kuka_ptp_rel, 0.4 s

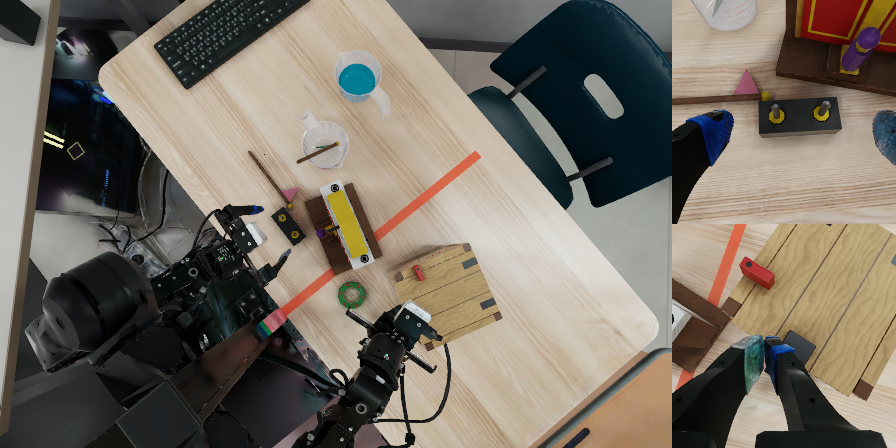R joints -8 17 -8 122 15 0 -66, 290 -122 196, 65 18 -74, 30 -96 3, 0. L joints 42 -8 6 101 -3 4 2, 188 137 82, 81 -7 -58, -9 -100 0, 92. Camera 251 21 1074, 4 5 -100, 78 -62 0

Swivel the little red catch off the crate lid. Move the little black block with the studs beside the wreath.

R: PTP_REL {A1 7.35, A2 -4.17, A3 -3.52, A4 -3.56, A5 -3.65, A6 -4.58, A7 -8.89}
R: GRIP(0.3)
L: PTP_REL {A1 -1.80, A2 1.28, A3 1.75, A4 -3.57, A5 -0.50, A6 3.81, A7 0.76}
